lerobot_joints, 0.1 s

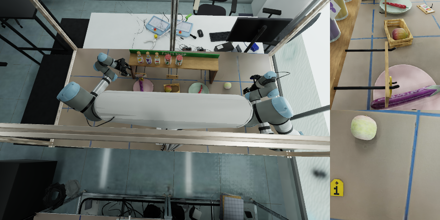R joints 84 -109 115 -93 136 1, 354 -744 226, -5 3 -100, 10 -99 -4, 88. L joints -68 -106 -80 -162 -156 14, 539 408 239, 0 -64 -77, -100 3 -3, 61. Camera -233 23 1540, 29 2 -96, 4 -100 -1
{"right_j1.pos": 83.8, "right_j2.pos": -108.9, "right_j3.pos": 115.1, "right_j4.pos": -93.1, "right_j5.pos": 136.4, "right_j6.pos": 0.9, "right_grip.pos": 100, "left_j1.pos": -68.3, "left_j2.pos": -105.8, "left_j3.pos": -80.1, "left_j4.pos": -161.7, "left_j5.pos": -156.5, "left_j6.pos": 13.6, "left_grip.pos": 70}

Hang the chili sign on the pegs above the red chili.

{"right_j1.pos": 83.8, "right_j2.pos": -108.9, "right_j3.pos": 115.1, "right_j4.pos": -93.1, "right_j5.pos": 136.4, "right_j6.pos": 0.9, "right_grip.pos": 100, "left_j1.pos": -66.1, "left_j2.pos": -107.0, "left_j3.pos": -78.1, "left_j4.pos": -163.5, "left_j5.pos": -154.3, "left_j6.pos": 12.5, "left_grip.pos": 34}
